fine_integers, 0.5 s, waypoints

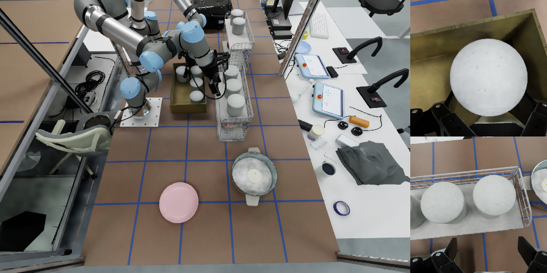R 498 -484 337, 37 -3 -93, -8 -100 0, 87. L 286 -58 60, -37 7 -93, 19 98 0, 87. Camera 427 -1134 1008, 0 49 -87, 100 -1 -1
49801,-48386,33663,30639,-1249,5958,8714,28579,-5762,5974,-2655,-27488,-490,8710

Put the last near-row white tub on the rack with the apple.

49796,-48368,33656,30727,-1201,5932,8760,28324,-5732,5446,-2621,-27425,-512,8760
